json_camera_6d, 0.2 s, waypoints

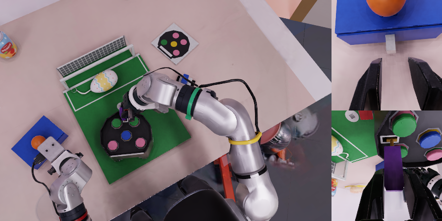R -116 4 805, -53 36 77, 11 93 -36, 21. L -316 138 867, -56 -10 82, 64 -69 34, 30. Camera 915, 0 -32 -95
{"right": {"position": [-0.116, 0.004, 0.805], "rotation": [0.842, 0.105, 0.529, 0.109, 0.928, -0.357], "gripper": 0.021}, "left": {"position": [-0.316, 0.138, 0.867], "rotation": [-0.536, -0.714, -0.451, 0.636, -0.693, 0.341], "gripper": 0.030}}

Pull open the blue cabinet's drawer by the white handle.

{"right": {"position": [-0.115, -0.006, 0.796], "rotation": [0.841, 0.098, 0.533, 0.102, 0.938, -0.332], "gripper": 0.000}, "left": {"position": [-0.316, 0.138, 0.867], "rotation": [-0.539, -0.713, -0.448, 0.634, -0.694, 0.343], "gripper": 0.028}}
